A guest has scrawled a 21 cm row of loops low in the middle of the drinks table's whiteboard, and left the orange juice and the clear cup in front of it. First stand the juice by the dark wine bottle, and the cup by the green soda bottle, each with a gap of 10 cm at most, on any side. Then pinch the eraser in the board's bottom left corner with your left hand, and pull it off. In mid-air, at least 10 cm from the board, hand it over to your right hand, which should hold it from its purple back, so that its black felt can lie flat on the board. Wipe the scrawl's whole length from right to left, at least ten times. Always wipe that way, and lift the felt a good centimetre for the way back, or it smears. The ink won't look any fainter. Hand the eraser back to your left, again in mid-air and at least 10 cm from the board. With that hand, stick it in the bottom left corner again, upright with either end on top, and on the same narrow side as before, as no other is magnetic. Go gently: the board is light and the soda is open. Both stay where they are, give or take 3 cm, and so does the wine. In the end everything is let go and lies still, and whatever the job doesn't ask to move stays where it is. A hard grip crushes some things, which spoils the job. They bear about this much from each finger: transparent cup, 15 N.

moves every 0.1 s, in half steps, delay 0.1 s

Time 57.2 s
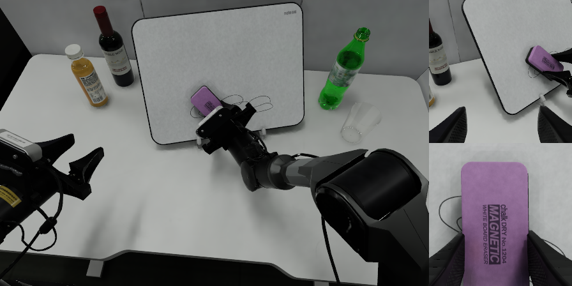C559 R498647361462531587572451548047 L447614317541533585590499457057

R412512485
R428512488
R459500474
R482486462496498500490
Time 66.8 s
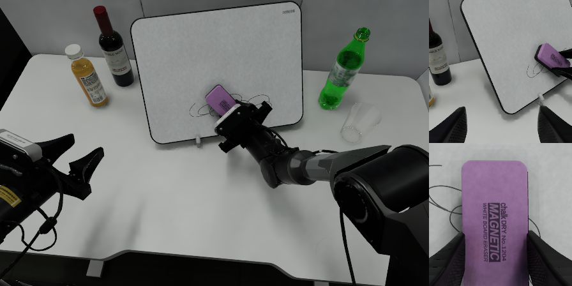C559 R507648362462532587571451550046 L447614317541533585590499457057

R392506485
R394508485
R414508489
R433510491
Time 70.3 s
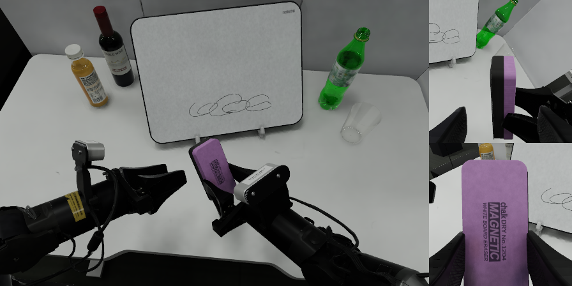C559 R502620306435530570576513564046 L486610302579530553557434451057

R498506498 L504496502
R500504500 L502496502
R500504500
hold
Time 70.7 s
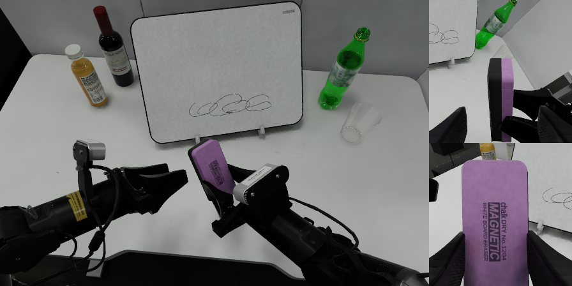C559 R502620305435531570575512565046 L487609302579529553557434451057

hold
hold
L515506512
L531510525500498502500
L544510534500498500493
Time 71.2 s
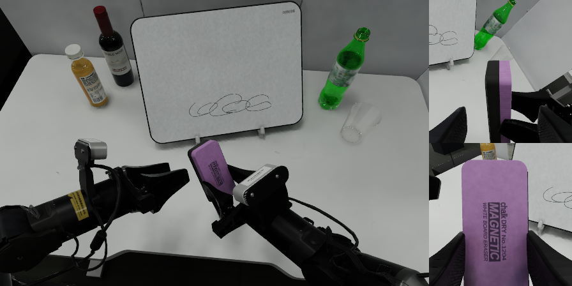C559 R502620305435531569575512565046 L488609303580529553557434451057

L546516537500498500493
L540512534
L535510528
L531510525
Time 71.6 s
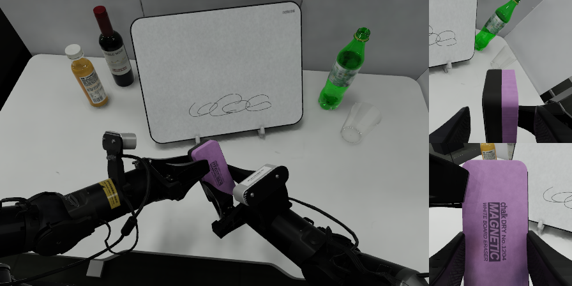C559 R502620305435531569575512565046 L496613309579530554558434452051

L529510523
L516506514500498500488
L505502508500498500488
L498500504500500500494
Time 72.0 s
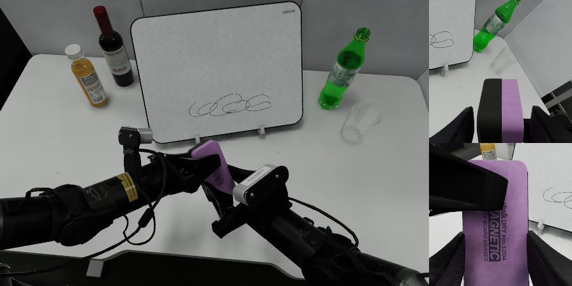C559 R502620305435531569575512565046 L500614311579530554558434452043

hold
hold
hold
L498500502500498500461
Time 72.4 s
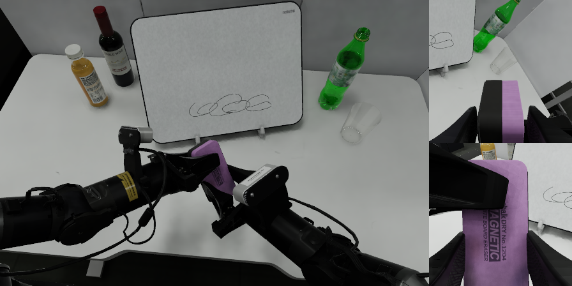C559 R502620305435531569575512565046 L500614312579530554558434452040

L500500500500500500461
L500500500502500500475
L500500500500500500476
L500500500500500500476
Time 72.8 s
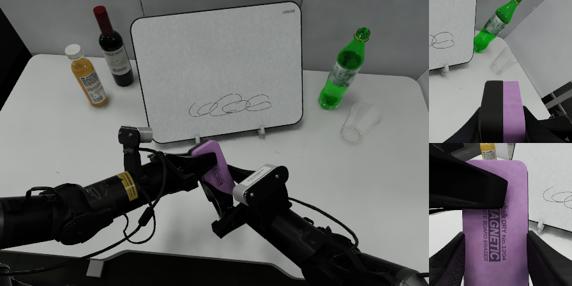C559 R502620305435531569575512565046 L500614312579530554558434452025

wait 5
R500500500500500500522
R500500500500500500522
R500500500500500500518
hold
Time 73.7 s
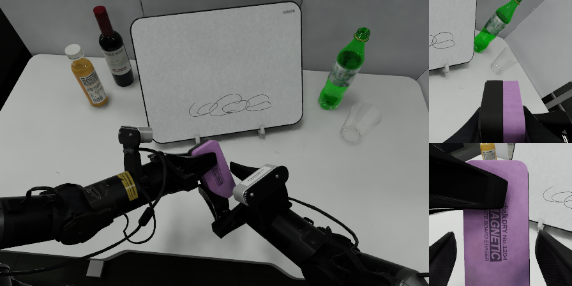C559 R502620305435531569575512565066 L500614312579530554558434452025

hold
hold
hold
R518492482500500500512
R536484462500500500512
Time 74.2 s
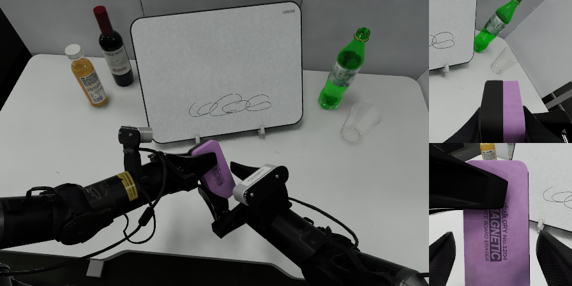C559 R502620305435531569575512565070 L500614312579530554558434452025

R560474443498502498507
R574468436496502496500
R584474481488508483500 L512522501489504513490
R592482528481516470500 L524546501478508524490
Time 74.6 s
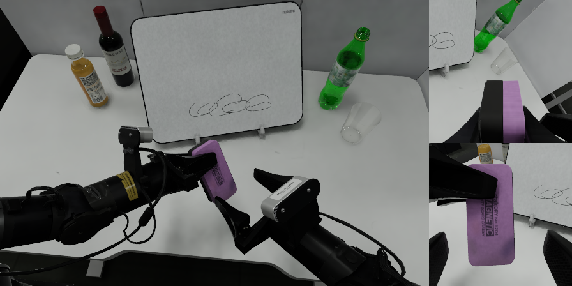C559 R514614298438534571577513562079 L501614312579531554558434452025

R613488556478528462500 L512584519463504548490
R629492561480536460500 L492614537455496569490
R617498544484536465500 L465608548459486571490
R573498522492524479500 L451578550476480557490
